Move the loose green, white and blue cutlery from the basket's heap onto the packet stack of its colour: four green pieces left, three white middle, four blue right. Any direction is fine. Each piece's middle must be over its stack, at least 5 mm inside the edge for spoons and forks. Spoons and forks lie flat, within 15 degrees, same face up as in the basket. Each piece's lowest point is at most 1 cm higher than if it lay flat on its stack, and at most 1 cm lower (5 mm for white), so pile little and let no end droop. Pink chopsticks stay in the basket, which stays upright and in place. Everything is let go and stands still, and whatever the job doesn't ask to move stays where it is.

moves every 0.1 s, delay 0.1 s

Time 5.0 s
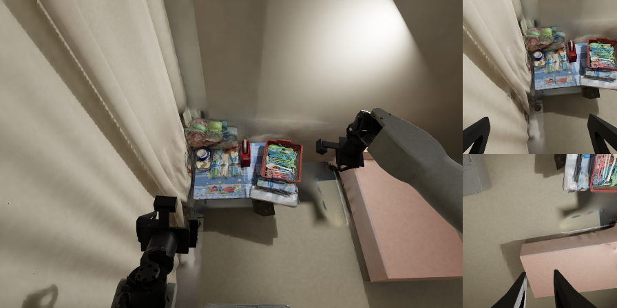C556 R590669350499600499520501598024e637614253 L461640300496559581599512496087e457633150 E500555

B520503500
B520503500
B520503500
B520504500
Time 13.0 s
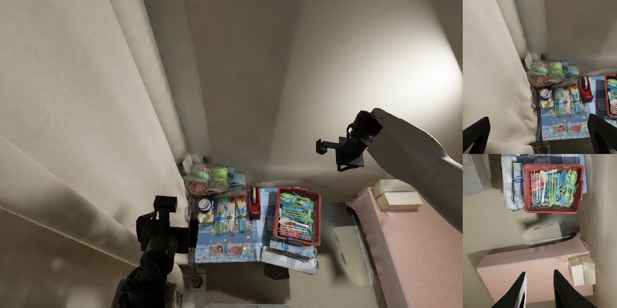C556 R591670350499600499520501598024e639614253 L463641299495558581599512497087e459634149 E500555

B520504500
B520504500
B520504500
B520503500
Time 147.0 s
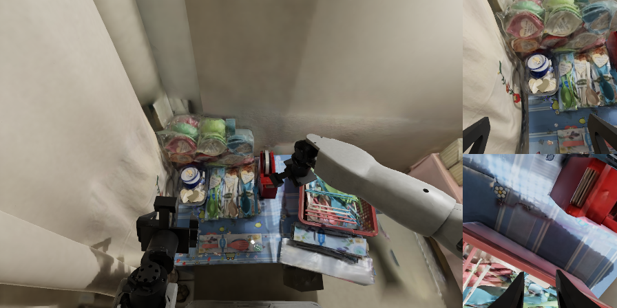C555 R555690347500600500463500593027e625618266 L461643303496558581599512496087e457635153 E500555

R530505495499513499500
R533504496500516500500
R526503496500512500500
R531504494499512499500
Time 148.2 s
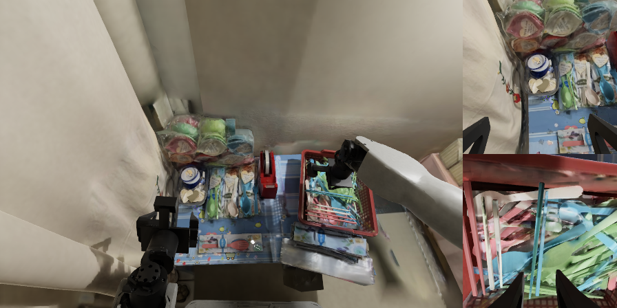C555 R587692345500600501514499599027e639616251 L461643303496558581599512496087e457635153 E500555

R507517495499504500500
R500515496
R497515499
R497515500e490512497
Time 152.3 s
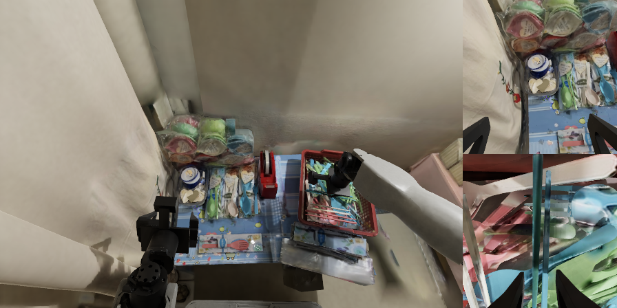C555 R591707344500600500519500598027e633622249 L461643303496558581599512496087e457635153 E500555

R500507500
R500506500
R500505500
R500504500500501500486
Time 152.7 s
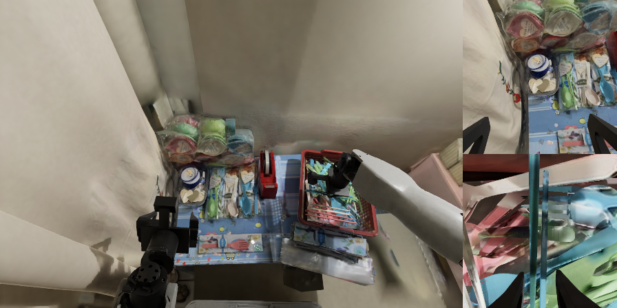C555 R591708345500600500519500598027e632622249 L461643303496558581599512496087e457635153 E500555

R500504500500501500486
R500504499500500500493
R500504499
R500503499500500500487
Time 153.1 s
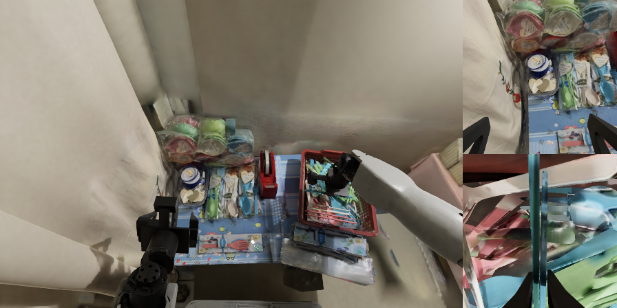C555 R591709345500600500520500598013e632623249 L461643303496558581599512496087e457635153 E500555

R500503499500500500486e496506497
R500504499500500500493e496506497
R499505497500500500493
R500503498499500500493
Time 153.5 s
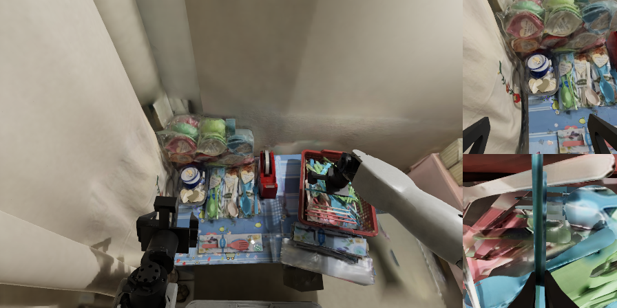C555 R591708346500600502520499598008e631624249 L461643303496558581599512496087e457635153 E500555

R500503498
R500503498
R500503498
R500503498
R500503499
R500503499
R500503499
R500503499
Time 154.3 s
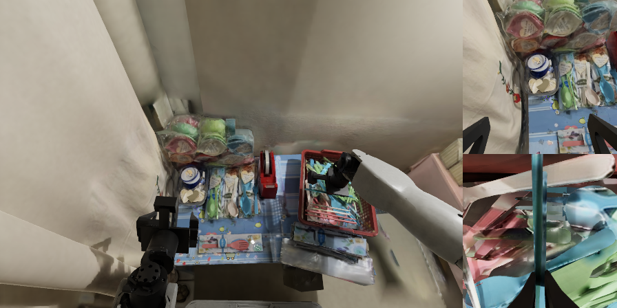C555 R591709345500600501520499598008e632623249 L461643303496558581599512496087e457635153 E500555

R500502499
R500503499
R500503499
R500502499
R500502499
R500502499
R500494499
R500485499501500499493
R498472499501498499493
R497460506502497499493
R491458511503490499493
R482458516504484499493
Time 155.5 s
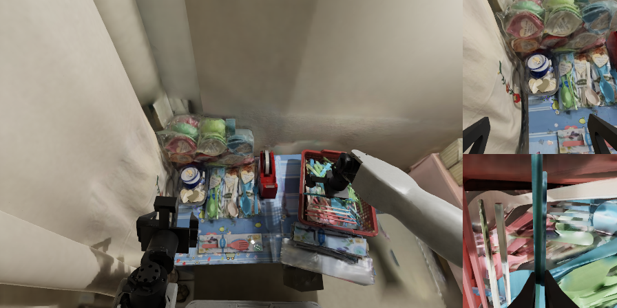C555 R587702340500600497515503599008e634621248 L461643303496558581599512496087e457635153 E500555

R474468516504481500493
R471479513503481501493
R469487512503481501493
R468491510502481501493
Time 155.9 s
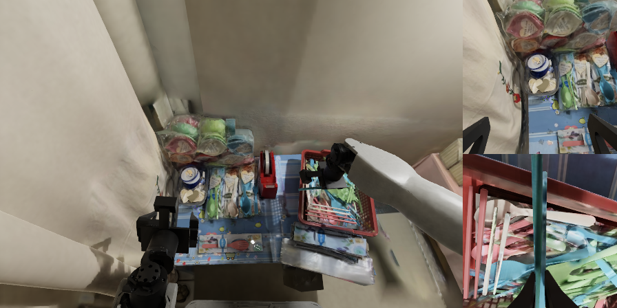C555 R579693344501600499490501599008e635618254 L461643303496558581599512496087e457635153 E500555

R468492510502480501493
R468492511502480501493
R469490514503481501493
R469489515503482501493
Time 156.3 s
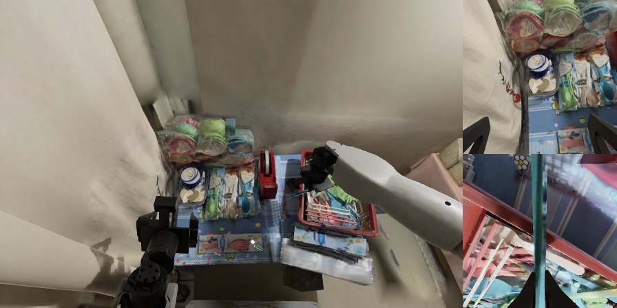C555 R566694342500600498461502592008e630619259 L461643303496558581599512496087e457635153 E500555

R470491513503481500493
R470492512503481500493
R469493510502481501493
R469492512502481501493
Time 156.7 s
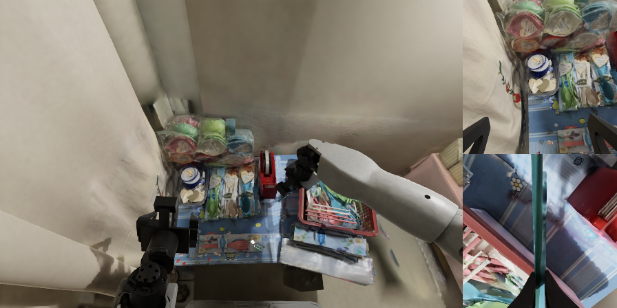C555 R554693344500600499438501578008e624619265 L461643303496558581599512496087e457635153 E500555

R469491513502481501493
R469491512502481501493
R468491512502481501493
R469492512503481501493
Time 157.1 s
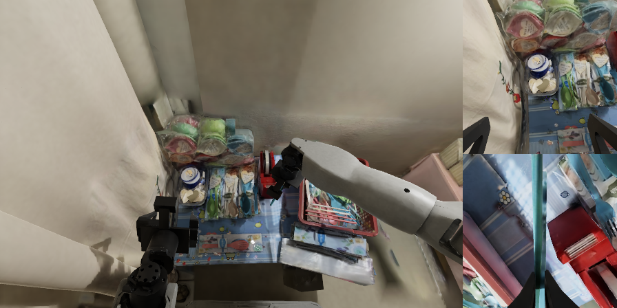C555 R543693345500600498419501558008e618620270 L461643303496558581599512496087e457635153 E500555

R468493512503481501493
R469494511502481501493
R467496512502481502493
R467499512502481502493
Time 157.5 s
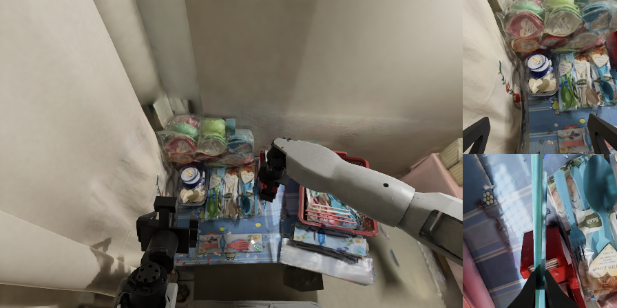C555 R532694346501600498406501534008e611619276 L461643303496558581599512496087e457635153 E500555

R468507511502482501493
R468514510502482501493
R478508508502489501493
R485513508501493501493
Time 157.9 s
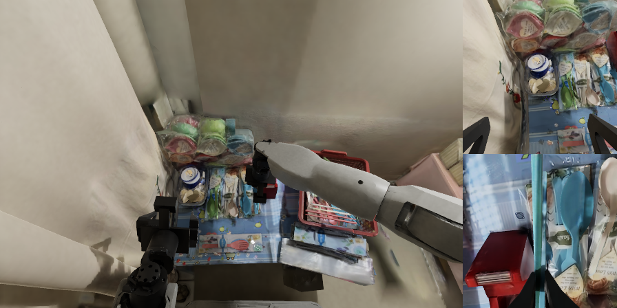C555 R521700347501600498400501509008e602620280 L461643303496558581599512496087e457635153 E500555

R489520509502494501493
R494522510502495500493
R493513506501497501493
R493508507
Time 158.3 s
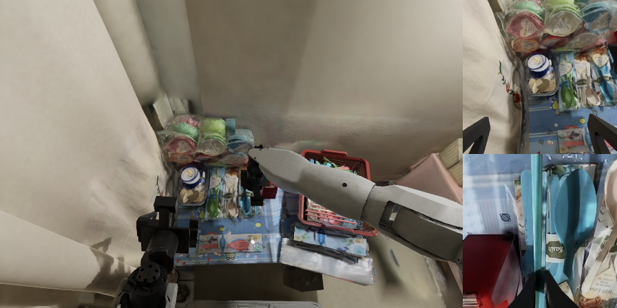C555 R518708349501600499400501501008e596621282 L461643303496558581599512496087e457635153 E500555

R495509507e495497506
R498509507e497496507
R500506507
R498501510
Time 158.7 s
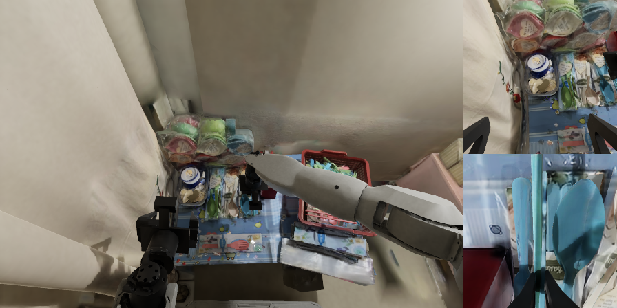C555 R517714347501600498400501499008e594621282 L461643303496558581599512496087e457635153 E500555

R497500509
R497501508
R498501507
R498502507
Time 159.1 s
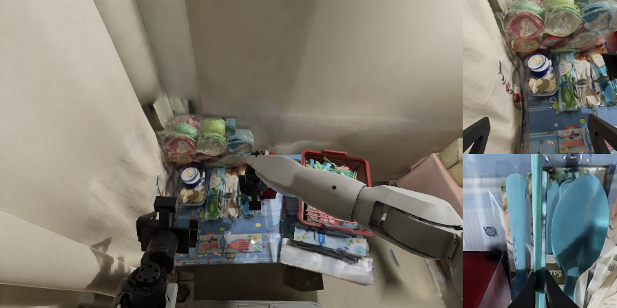C555 R516716348500600499400500499008e592621283 L461643303496558581599512496087e457635153 E500555

R498501507e499495507
R498498507501500501514e500494508
R498497507501500501506
R499496507
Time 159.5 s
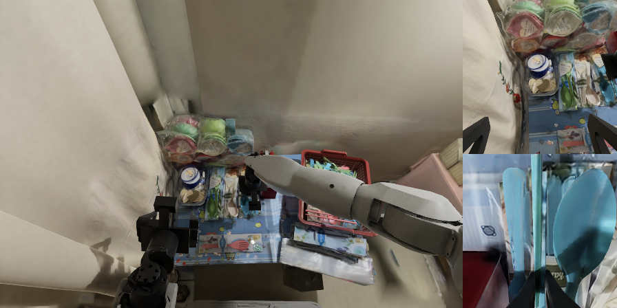C555 R517717349501600499400501499012e592620284 L461643303496558581599512496087e457635153 E500555

R498495507
R497495506
R497495506
R499497505
R500499504
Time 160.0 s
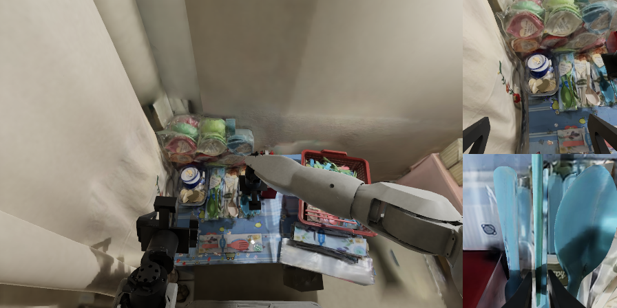C555 R517717349501600499400501499013e592620284 L461643303496558581599512496087e457635153 E500555

R500500502
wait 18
R500493500
R500485500
R500472501
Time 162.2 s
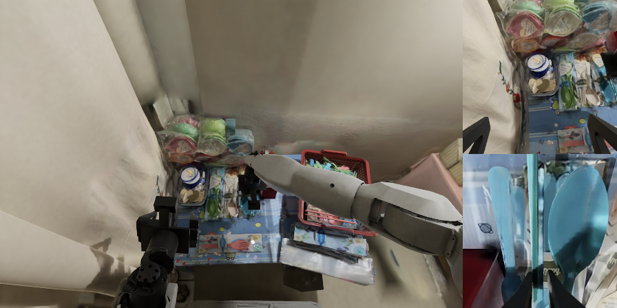C555 R515715349500600499400500499013e593620284 L461643303496558581599512496087e457635153 E500555

R505463503501502500500
R514457501501508500500
R522455498501513500500
R530469494500517500500
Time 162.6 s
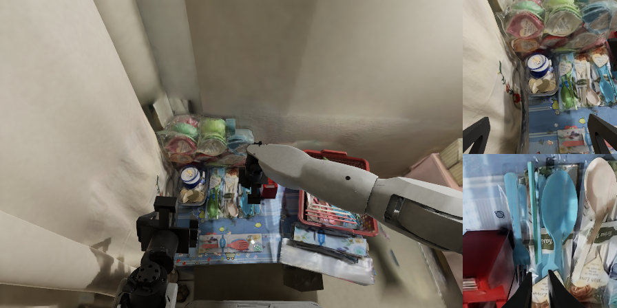C555 R516700349499600500400499506013e600617284 L461643303496558581599512496087e457635153 E500555

R535482492500519499500
R535493491500519499500
R534499488499519499500
R532504486498519500500
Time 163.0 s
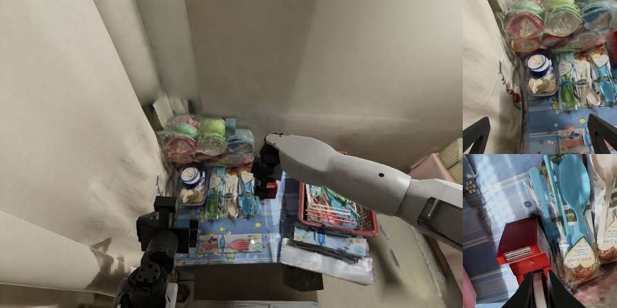C555 R528690348499600502406499533013e612614281 L461643303496558581599512496087e457635153 E500555

R531505487499519500500
R533504489500519499516
R533504488499519499516
R532504488499520500509
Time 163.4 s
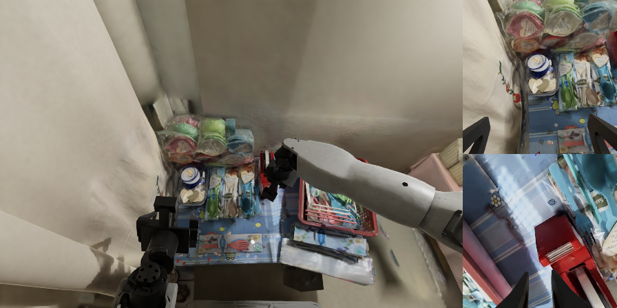C555 R540690344500600502418499557024e620615273 L461643303496558581599512496087e457635153 E500555

R532504488499520500500
R533505488499519499500
R532505488499519499500
R531504488499519500500
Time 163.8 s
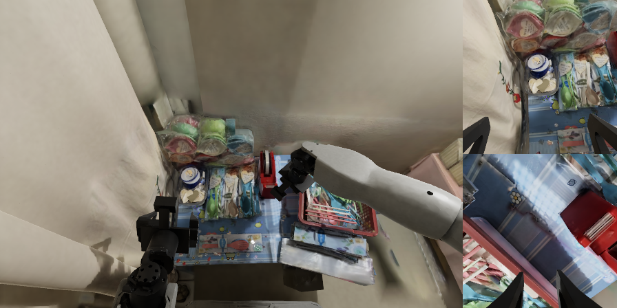C555 R551690341500600501437499578028e628615266 L461643303496558581599512496087e457635153 E500555

R531504488499519500500
R533505488499519500500
R532505488500520500500
R532504488500520499500
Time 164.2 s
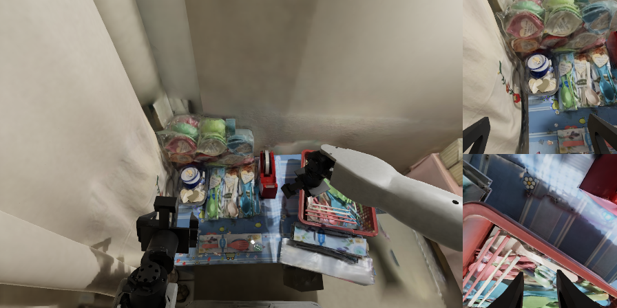C555 R563690337500600501461499592028e635614259 L461643303496558581599512496087e457635153 E500555

R531505487499519499500
R531505488499519500500
R531504488499519500500
R532507487499519499500
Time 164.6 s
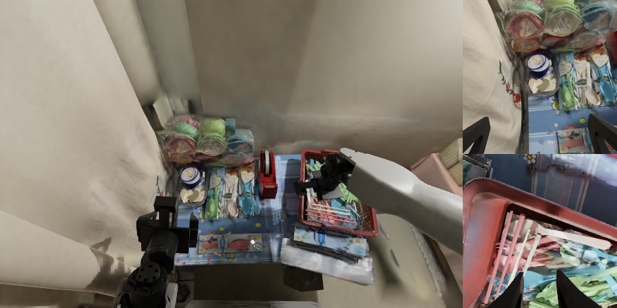C555 R574690334500600501488499599028e641613251 L461643303496558581599512496087e457635153 E500555

R531511487499519499500
R525520489500516500500e504510477
R519525489499511500500e499514480
R512526488498508500500
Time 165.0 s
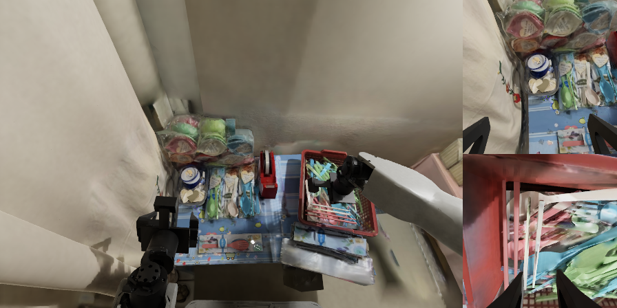C555 R585692331500600502513498599028e645613244 L461643303496558581599512496087e457635153 E500555

R504524490498504500500
R499519496
R498515499
R499512500
